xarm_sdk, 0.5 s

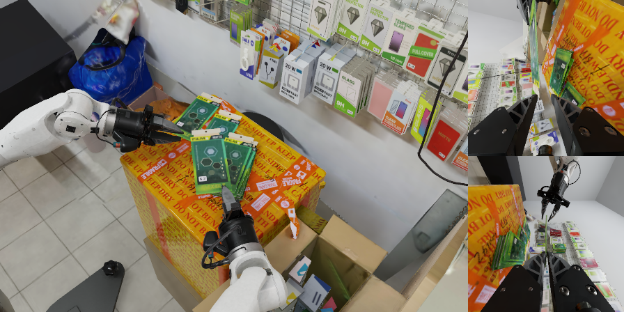R 552 -144 129, 45 89 0, 0 0 100, 4. L 574 73 134, 70 -59 -39, -30 25 -92, 25. Camera 191 -552 959, 42 45 -79, 73 -68 0
right.set_servo_cartesian([552.0, -143.6, 129.1, 89.9, 0.0, 153.2])
right.set_gripper_position(40)
left.set_servo_cartesian([574.1, 73.4, 134.5, -113.2, 0.1, -130.2])
left.set_gripper_position(258)

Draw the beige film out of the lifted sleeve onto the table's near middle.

right.set_servo_cartesian([549.9, -143.0, 128.2, 90.0, -0.1, 153.3])
right.set_gripper_position(0)
left.set_servo_cartesian([588.4, 64.8, 131.0, -105.1, -0.2, -130.8])
left.set_gripper_position(269)
